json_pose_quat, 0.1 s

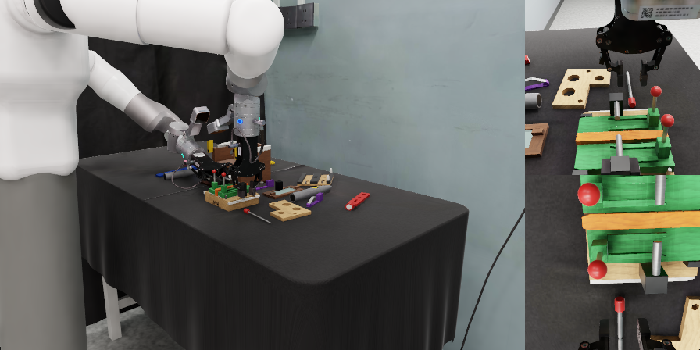R 386 -187 58, 0 3 -100, 100 -2 0, 25. L 410 -48 47, -1 -95 -31, -100 1 0, 16. Camera -209 -975 360, 61 75 -26, 77 -63 -1
{"right": {"position": [0.386, -0.187, 0.058], "rotation": [0.010, -0.712, -0.702, -0.014], "gripper": 0.025}, "left": {"position": [0.410, -0.048, 0.047], "rotation": [0.417, 0.570, -0.576, 0.412], "gripper": 0.016}}

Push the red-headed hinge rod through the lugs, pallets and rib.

{"right": {"position": [0.385, -0.186, 0.040], "rotation": [0.012, -0.712, -0.702, -0.012]}, "left": {"rotation": [0.418, 0.570, -0.576, 0.411], "gripper": 0.000}}
